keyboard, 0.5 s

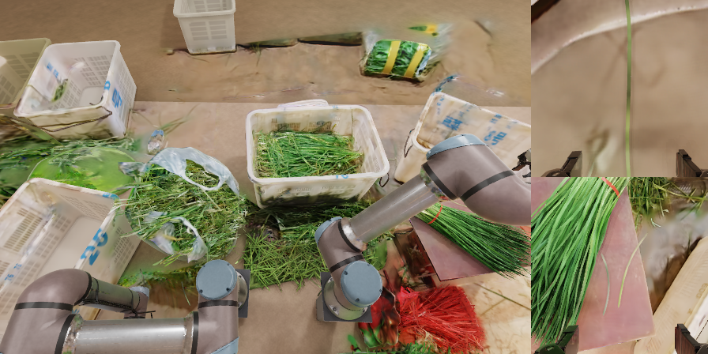R 948 888 542, 0 100 0, 3 0 100, 88. L -587 1383 19, 0 100 0, -76 1 -65, 87. Camera 1438, -1 84 54, 100 1 0

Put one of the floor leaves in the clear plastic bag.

L> r1
